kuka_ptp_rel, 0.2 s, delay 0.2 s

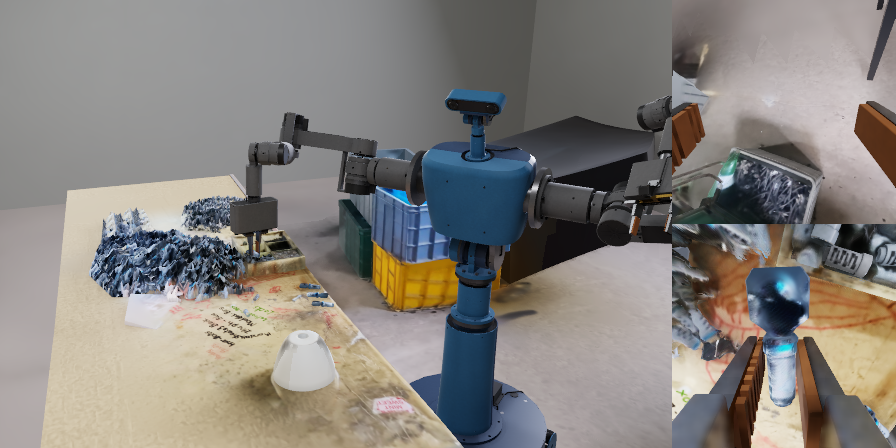R joints 27 17 -97 -85 -102 -43, 406 -532 98, 5 -1 -100, -92 39 -5, 14. L joints -81 11 -112 -106 113 -6, 371 488 361, 67 0 -74, -38 -86 -35, 68. Base. Camera 1740 611 815, -79 -51 -34, -54 84 0

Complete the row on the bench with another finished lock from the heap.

R: PTP_REL {A1 -1.98, A2 1.80, A3 -5.54, A4 2.84, A5 0.13, A6 -7.62}
R: GRIP(0.0)
